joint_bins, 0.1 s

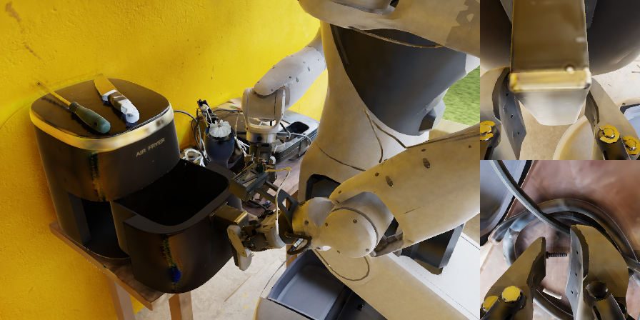R joints -37 -74 -14 -83 -50 -35 44, 251 65 11, -17 32 -93, 88 47 0, 13. L joints 169 -92 -97 -120 86 -7 15, 125 302 129, 85 5 -52, 5 -100 0, 42. Camera -204 737 619, 52 -68 -52, -80 -61 0

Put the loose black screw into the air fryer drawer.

128 128 128 128 128 128 128 0 128 128 128 128 128 128 128 0
